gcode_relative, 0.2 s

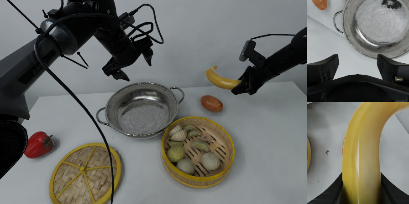R 475 -234 141, 32 44 -84, 86 -51 6, 31. L 458 92 251, 44 -20 -88, -36 85 -38, 72. Camera 22 25 542, 71 4 -70, -1 -100 -7

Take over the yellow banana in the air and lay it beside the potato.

T1 G91 G1 X-0.6 Y-27.6 Z-9.5 A2.3 B0.0 C-1.5 S0.0
T2 G91 G1 X0.0 Y0.0 Z0.0 A0.0 B0.0 C0.0 S72.4
